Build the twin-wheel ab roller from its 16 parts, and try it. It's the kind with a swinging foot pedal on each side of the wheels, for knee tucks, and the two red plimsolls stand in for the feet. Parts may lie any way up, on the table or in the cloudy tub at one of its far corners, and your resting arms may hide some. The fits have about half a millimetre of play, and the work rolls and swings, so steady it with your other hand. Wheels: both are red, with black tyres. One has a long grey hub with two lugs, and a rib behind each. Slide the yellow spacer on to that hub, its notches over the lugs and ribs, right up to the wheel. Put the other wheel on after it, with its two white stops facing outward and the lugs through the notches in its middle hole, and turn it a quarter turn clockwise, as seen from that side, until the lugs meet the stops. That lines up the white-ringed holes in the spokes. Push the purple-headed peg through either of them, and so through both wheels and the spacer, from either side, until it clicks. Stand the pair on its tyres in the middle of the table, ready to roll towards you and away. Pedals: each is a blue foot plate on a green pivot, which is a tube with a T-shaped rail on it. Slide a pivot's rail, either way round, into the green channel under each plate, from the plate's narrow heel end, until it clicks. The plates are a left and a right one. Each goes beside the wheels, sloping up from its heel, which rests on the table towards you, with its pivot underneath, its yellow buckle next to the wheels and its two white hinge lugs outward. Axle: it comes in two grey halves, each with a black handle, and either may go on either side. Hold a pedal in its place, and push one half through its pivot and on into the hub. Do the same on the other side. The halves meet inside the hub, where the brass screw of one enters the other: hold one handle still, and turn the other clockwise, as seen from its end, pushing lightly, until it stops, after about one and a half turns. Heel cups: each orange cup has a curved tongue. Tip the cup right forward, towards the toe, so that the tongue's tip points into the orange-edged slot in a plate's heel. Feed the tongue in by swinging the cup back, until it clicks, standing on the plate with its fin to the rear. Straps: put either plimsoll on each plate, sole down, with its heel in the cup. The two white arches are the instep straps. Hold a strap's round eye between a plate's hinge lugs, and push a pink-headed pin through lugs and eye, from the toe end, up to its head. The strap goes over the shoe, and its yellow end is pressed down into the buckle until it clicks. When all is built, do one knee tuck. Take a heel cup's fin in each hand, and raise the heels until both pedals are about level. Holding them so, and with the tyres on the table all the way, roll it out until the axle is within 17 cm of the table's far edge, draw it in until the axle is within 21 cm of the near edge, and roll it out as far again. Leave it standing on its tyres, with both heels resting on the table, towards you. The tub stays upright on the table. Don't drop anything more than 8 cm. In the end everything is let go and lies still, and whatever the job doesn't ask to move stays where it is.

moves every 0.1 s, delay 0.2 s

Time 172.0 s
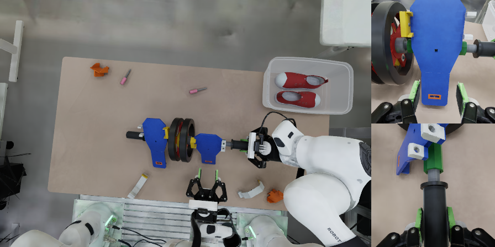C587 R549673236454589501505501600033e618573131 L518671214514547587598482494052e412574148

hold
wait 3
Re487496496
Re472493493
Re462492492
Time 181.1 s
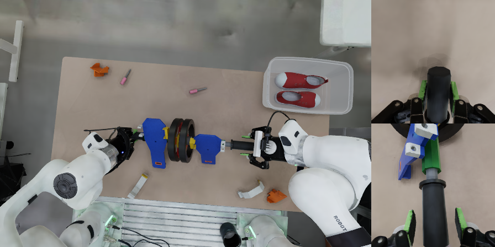C587 R550672236441581500509506599061e609571129 L443697244526588539495460592031e383571144

R501499500497503515500
R502499500497504515500
R502499500496504515500
R501500499497503514500
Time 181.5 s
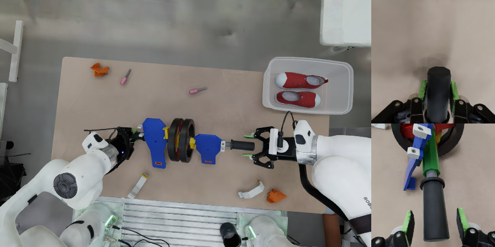C587 R551671236425566500513514598061e610571131 L443697244526588539495460592031e383571144

R501500500497503515500
R502499500496504515500
R502499500497504515500
R502499500497503514500
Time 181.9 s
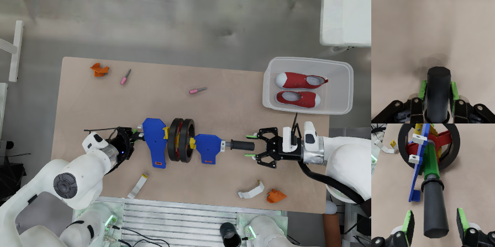C587 R552671236412548502514523596061e609571136 L443697244526588539495460592031e383571144

R501500500496503514500
R502500500496504514500
R502499501497504515500
R501500499498502509500
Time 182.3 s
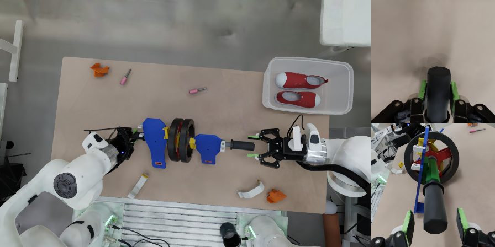C587 R553670236404529505514531594061e605571143 L443697244526588539495460592031e383571144

hold
R498499500
hold
R500501498
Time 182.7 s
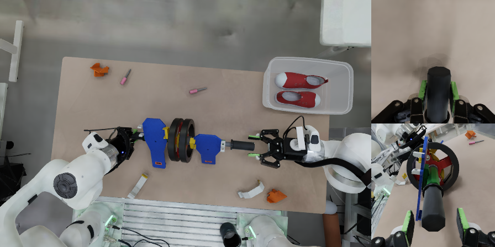C587 R553670237402521506513533593061e601572149 L443697244526588539495460592031e383571144

hold
hold
hold
hold
